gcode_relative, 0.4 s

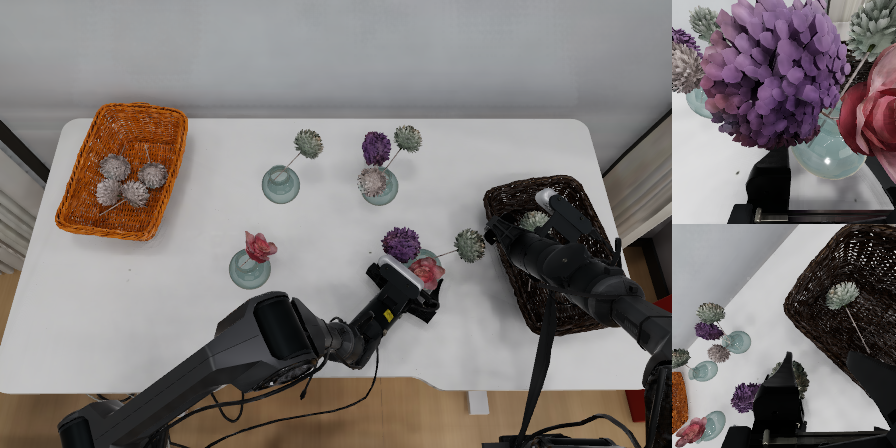R 340 -289 151, 57 5 -82, -49 -78 -39, 69. L 326 -159 30, 73 -61 -31, -64 -77 -1, 80. Camera 3 5 907, 43 0 -90, 2 -100 1

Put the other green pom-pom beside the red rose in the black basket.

T1 G91 G1 X-22.0 Y39.1 Z4.0 A0.4 B-4.5 C-9.9 S70.4
T2 G91 G1 X0.0 Y0.0 Z0.0 A0.0 B0.0 C0.0 S69.1
